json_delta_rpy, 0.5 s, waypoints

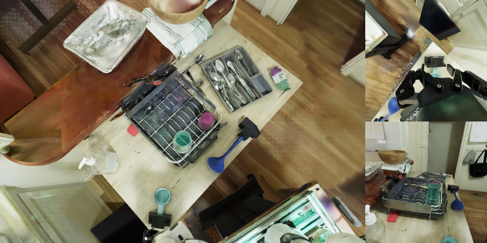R 289 391 108, 8 11 -99, 58 80 14, 70. Camera 442 217 915, 23 -13 -97, -49 -87 0

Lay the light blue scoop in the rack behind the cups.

{"arm": {"position": {"x": 9.3, "y": 14.0, "z": -4.5}, "rotation": {"roll": 1.0, "pitch": -0.6, "yaw": 0.4}}}
